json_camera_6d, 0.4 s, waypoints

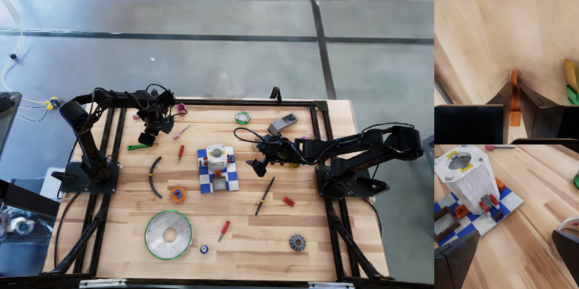R 144 40 1017, -66 0 75, 55 -68 48, 80. L -270 -55 1140, -9 39 92, -29 87 -40, 7. Camera 1024, 1 -42 -91
{"right": {"position": [0.144, 0.040, 1.017], "rotation": [-0.516, -0.729, -0.450, 0.547, -0.685, 0.482], "gripper": 0.080}, "left": {"position": [-0.270, -0.055, 1.140], "rotation": [0.953, 0.302, -0.037, -0.291, 0.869, -0.401], "gripper": 0.007}}

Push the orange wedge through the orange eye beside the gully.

{"right": {"position": [0.139, 0.042, 1.004], "rotation": [-0.472, -0.747, -0.469, 0.554, -0.665, 0.501], "gripper": 0.080}, "left": {"position": [-0.269, -0.060, 1.130], "rotation": [0.954, 0.297, -0.039, -0.287, 0.871, -0.399], "gripper": 0.000}}
